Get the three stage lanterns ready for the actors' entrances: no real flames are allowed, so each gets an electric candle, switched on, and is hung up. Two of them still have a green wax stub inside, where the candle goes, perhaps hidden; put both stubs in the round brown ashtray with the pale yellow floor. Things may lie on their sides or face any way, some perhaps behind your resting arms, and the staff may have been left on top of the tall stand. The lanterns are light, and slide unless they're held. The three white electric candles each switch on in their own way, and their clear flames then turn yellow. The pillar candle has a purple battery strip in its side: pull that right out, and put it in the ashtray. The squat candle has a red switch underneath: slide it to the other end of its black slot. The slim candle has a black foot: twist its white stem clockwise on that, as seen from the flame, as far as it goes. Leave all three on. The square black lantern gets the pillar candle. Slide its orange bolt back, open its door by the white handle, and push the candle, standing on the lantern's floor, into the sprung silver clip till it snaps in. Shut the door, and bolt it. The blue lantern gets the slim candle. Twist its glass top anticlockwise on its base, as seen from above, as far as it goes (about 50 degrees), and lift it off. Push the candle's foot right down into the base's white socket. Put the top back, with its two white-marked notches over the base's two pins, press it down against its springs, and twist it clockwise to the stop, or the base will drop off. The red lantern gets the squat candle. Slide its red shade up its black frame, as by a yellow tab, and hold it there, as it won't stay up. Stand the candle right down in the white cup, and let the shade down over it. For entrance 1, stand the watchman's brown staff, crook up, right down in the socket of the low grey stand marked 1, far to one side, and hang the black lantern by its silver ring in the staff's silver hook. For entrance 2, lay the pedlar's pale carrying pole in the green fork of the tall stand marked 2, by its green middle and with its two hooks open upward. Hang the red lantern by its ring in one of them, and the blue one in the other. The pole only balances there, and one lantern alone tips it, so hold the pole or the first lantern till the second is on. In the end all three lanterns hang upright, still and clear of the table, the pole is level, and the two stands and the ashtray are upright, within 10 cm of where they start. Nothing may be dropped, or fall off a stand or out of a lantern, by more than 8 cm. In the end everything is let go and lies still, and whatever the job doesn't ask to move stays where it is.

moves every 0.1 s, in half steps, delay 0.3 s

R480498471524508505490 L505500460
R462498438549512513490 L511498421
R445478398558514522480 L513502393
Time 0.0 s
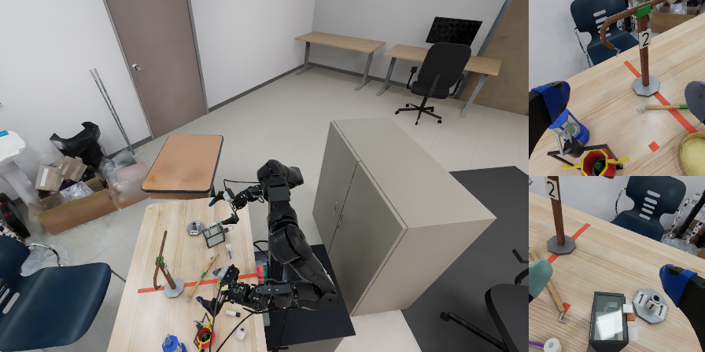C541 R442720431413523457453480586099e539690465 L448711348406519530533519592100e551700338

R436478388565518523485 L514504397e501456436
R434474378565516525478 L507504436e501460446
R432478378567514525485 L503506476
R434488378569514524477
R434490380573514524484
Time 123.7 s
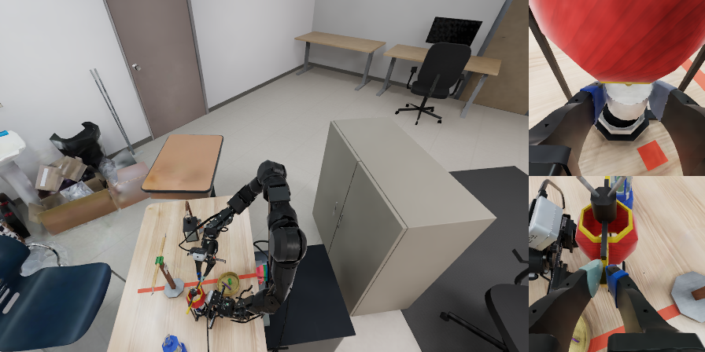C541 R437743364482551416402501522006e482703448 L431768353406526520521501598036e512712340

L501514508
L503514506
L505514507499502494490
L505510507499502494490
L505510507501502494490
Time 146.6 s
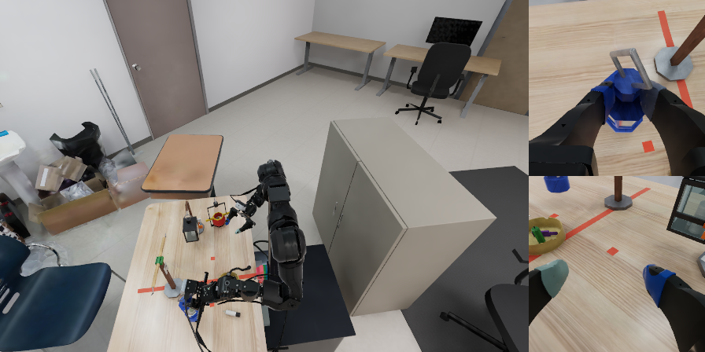C541 R459751434436524427425501566070e513687478 L427734343417556502501497600022e524712339

R482506485 L533472642501580508490
R497504504 L533478644501578508490
R500504502 L531482643501578506490
L526484633503568506490
L522486618503558506490e411486514
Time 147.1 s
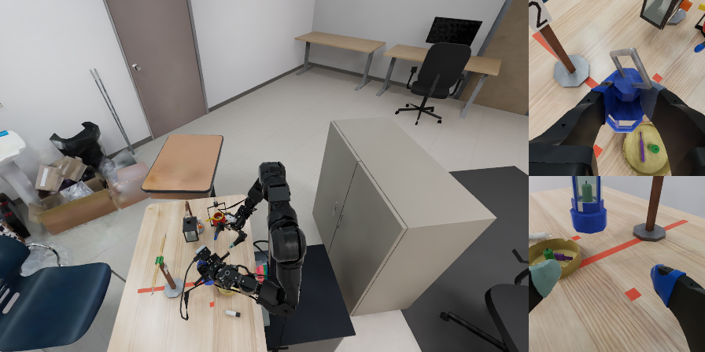C541 R451754415452508412412500548083e501701464 L439728382443555561572498570022e519710334

L511490568501532504490e443486500
L501490524501512504490
L495492503
L496492501
L497490504
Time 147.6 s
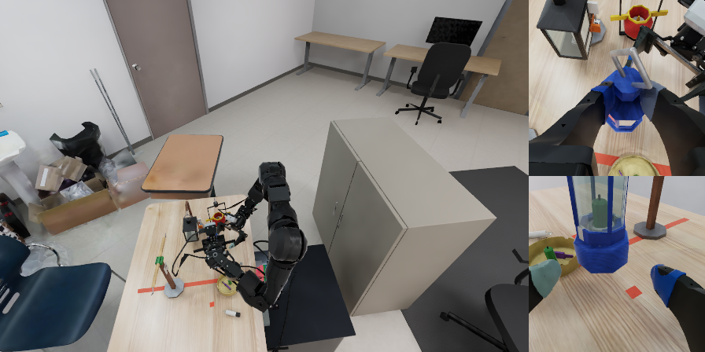C541 R451755415453509412412500547083e501701464 L445727408475554580596500529022e503708336

L497490504
L497492504
L500494502
hold
hold
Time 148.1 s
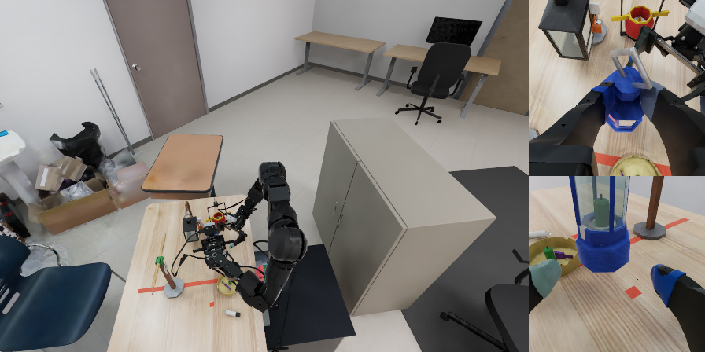C541 R451755415453509412412500547083e501701464 L445727408475554581596500529022e502708336

hold
hold
R492502485496500501500
R486504468494500501500
R479504449494500499500
R474504442
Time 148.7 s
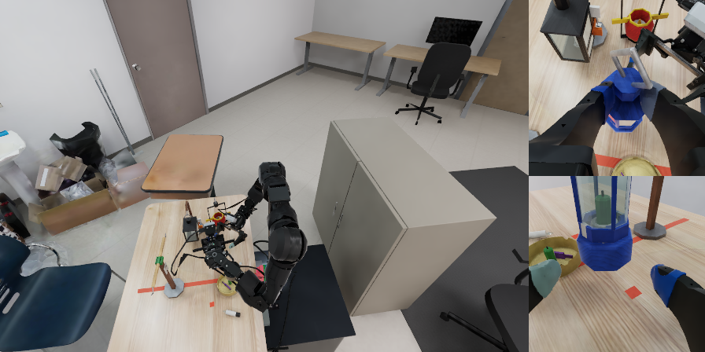C541 R451755416452509412412500548083e500701464 L444726408475553581596500529022e502708336

R476502452
R481500461
R493502481498500500463
R497500492498500500463
R500502498498500500477
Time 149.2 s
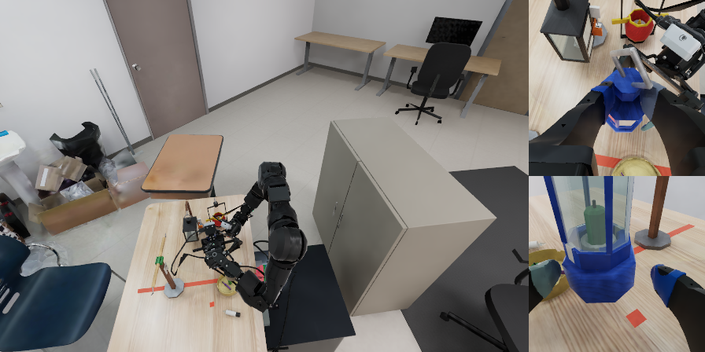C541 R445756405452507412412501548083e497704458 L444726408475553581596500529022e502708336

R498500500500500500488
R498502500500500500488
R500500498500500500488
hold
R500500500500506500490 L500502500500494500490
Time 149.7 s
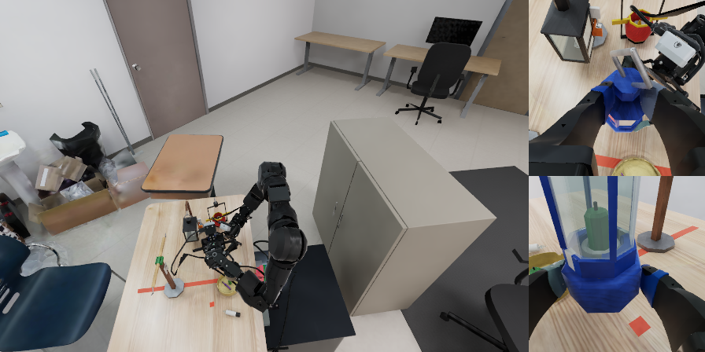C541 R445756403453506412412502547060e496705456 L444726408475553581596500529022e502708336

R500502500500512500490 L500500500500488500490
R500500502500522500490 L500500500500480500490e514500490
R498500502500530498490 L500500500500472500490e519504493
R502500502500534498490 L501496504502468502490
R501500504500538498490 L502500502500464502490
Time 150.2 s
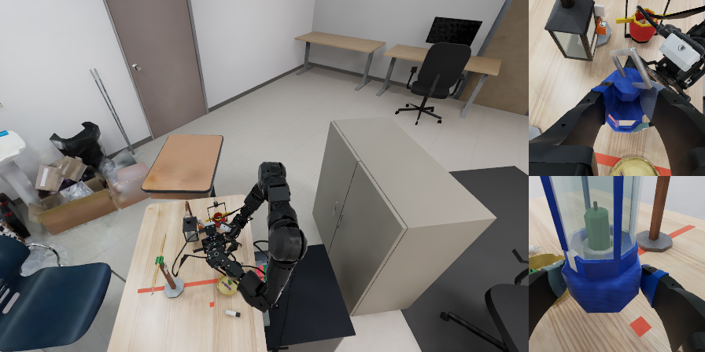C541 R445756403449506414414502552060e498705456 L444726408470553579594501535022e504709336

R501500504498538498490 L502498502500464502490
R502500502498538498490 L502498500500466500490
R502500502500530498490 L502498500500474500490
R501500504498522498490 L502498502500482500490
R500492500498510502490 L500490500500490500490
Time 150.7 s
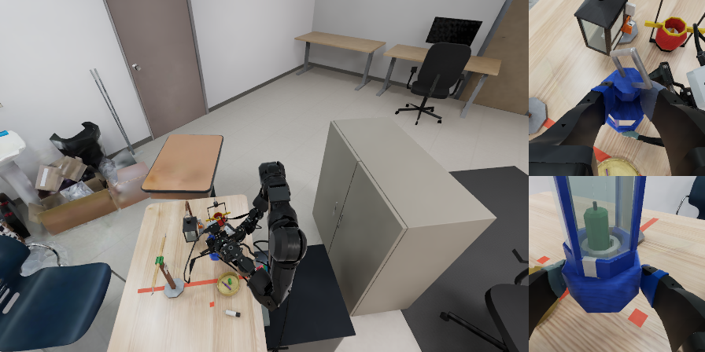C541 R444756404426507433433502575060e508707456 L443726407447553566579502562022e511711338

R500492498 L500478500
R498492498 L498456500
R498494500 L498440502
R500494500 L492434501
R500494500 L492442501
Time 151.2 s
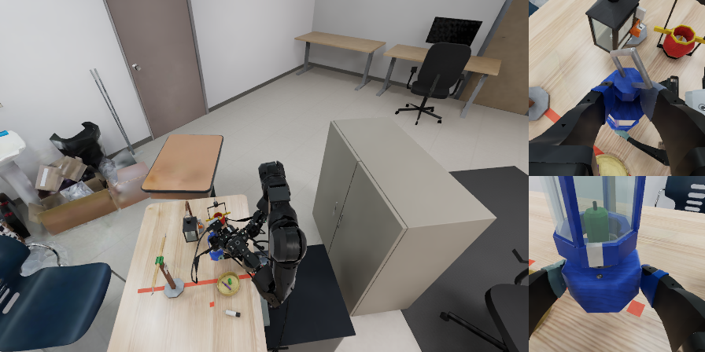C541 R444757404418509443443502582060e512707454 L445723408441553561572501569022e513712342

R500494498 L494468497
R500496500 L494486497
L496498497
L496500497
L494498497
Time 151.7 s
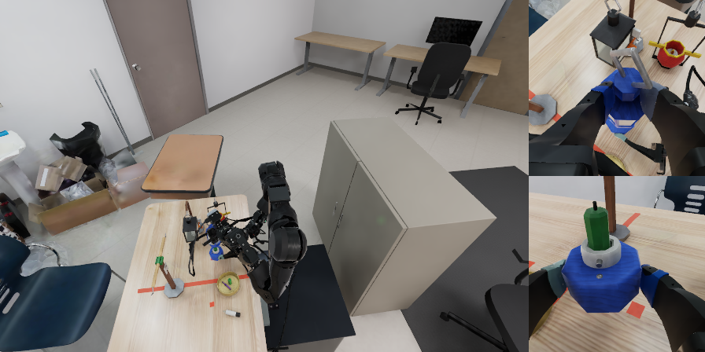C541 R444757404418509443443502582060e512707454 L444712408440552561572501569022e509712344

L494498497
L496500497
hold
hold
hold
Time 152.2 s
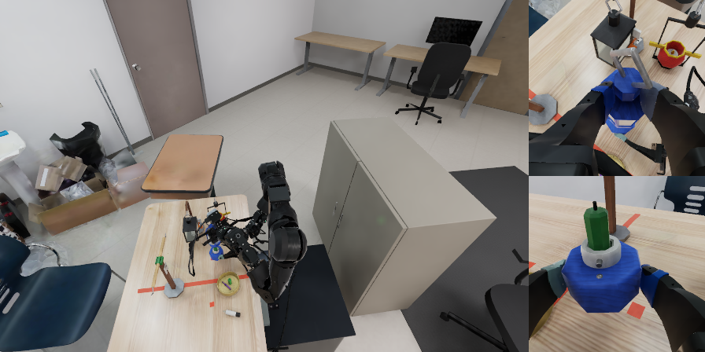C541 R444757404418508443443502582060e512707454 L444712408440552561572501569022e508712344

hold
L495484493499506506490
L489468488498512514490
L451486471498522518490
L417516454500530518490
L410574447497520508490
L428608462499512494490
L458632480500508486490
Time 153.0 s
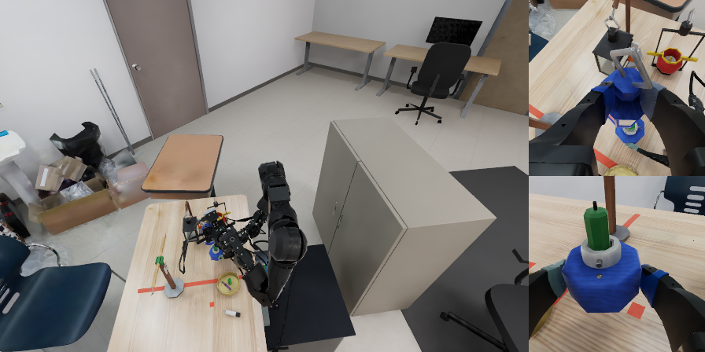C541 R444756404418508443443502582060e512707454 L439708406444546569580507559022e505710341

L469636488500506484490
L484634500502506484490
L490628501502504484490
L498590500502502488490e466486510
L502556498499500494490e476486499
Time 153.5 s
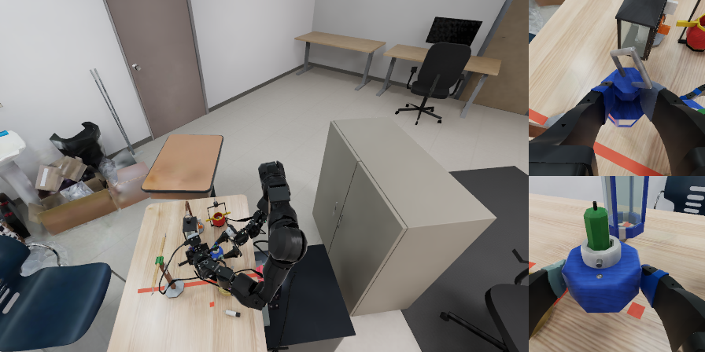C541 R444756404418508443443502582060e512707454 L424735399452548574585505552022e498707338

L498524498
L499516496
L500506500502502500523
L502500502502502500523
L502500500500502500517
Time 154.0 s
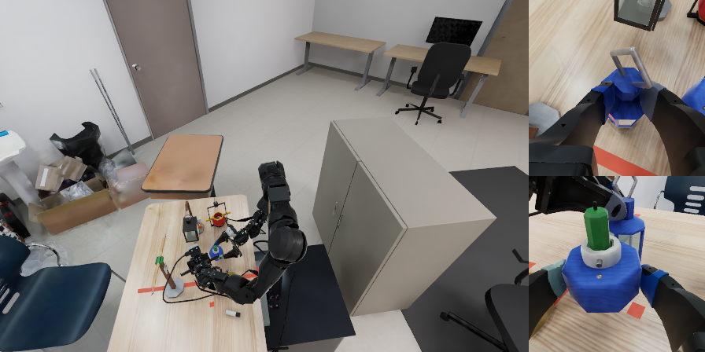C541 R444756404418508443443502582060e512707454 L423752399456550575586499551022e493705341

L504502501e495494491
L504502501
hold
L501504494
hold
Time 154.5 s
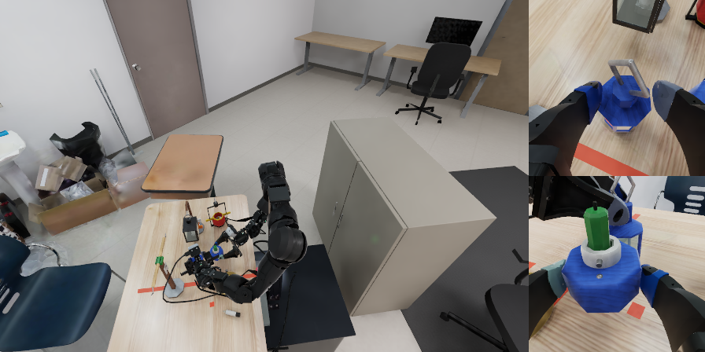C541 R444756404418508443443502582060e512707454 L423752400457549576587499550044e492705341

hold
hold
hold
hold
hold
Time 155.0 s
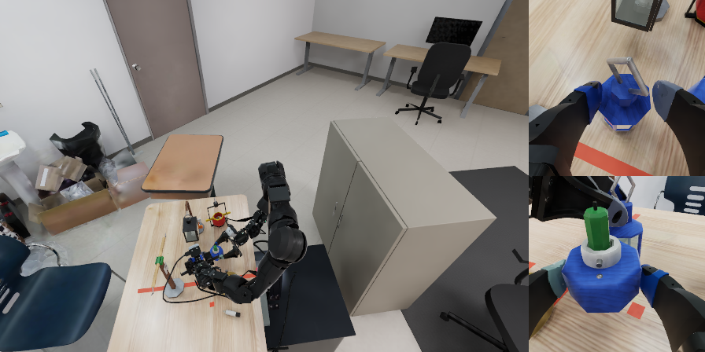C541 R444756404418508443443502582060e512707454 L423752400457550576587499550044e491705340

L516480474
L533462450
L568446463490510497500
L596436495481520491500
L602446540473528490493
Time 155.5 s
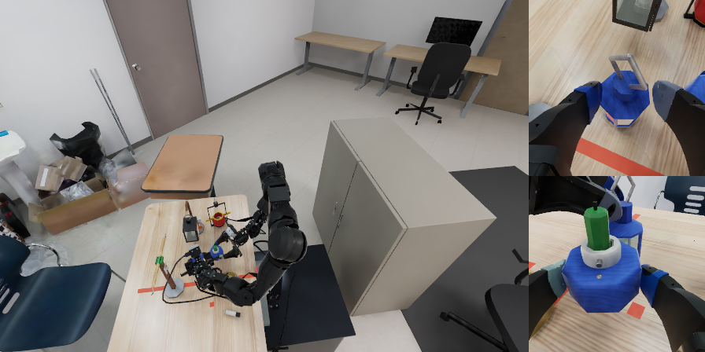C541 R444756404418508443443502582060e512707454 L425749396457550575587500550044e493704337

L598468566463532491493e486492498
L562486551478522495500e481494505
L519486523496510501500
hold
L499502496
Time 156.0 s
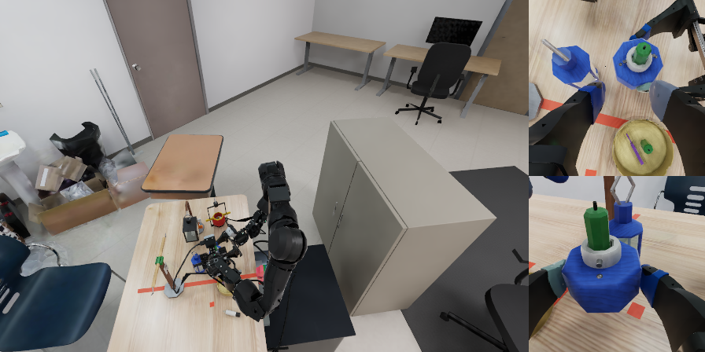C541 R444756404418508443443502582060e512707454 L446741399474569568594501535038e500703326

hold
hold
L492518513496506499500
L486534530494512499500
L489536539498510498500
L491534535
